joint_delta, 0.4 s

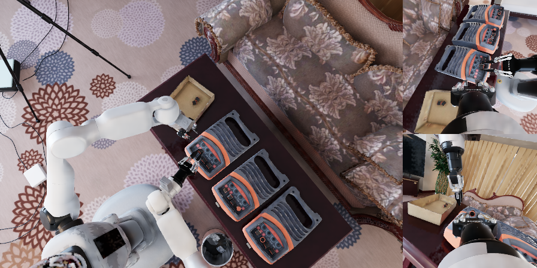R joints 27 72 -71 109 92 -12 68, 596 127 147, 91 32 -26, 39 -86 32, 23. L joints 107 64 -53 -72 -87 22 56, 613 202 159, 20 -32 -93, -92 -39 -6, 31. Camera 500 -24 1447, 11 16 -98, 84 -55 0

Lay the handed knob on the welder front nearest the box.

R467535626434725477568483 L622620559720683330651501
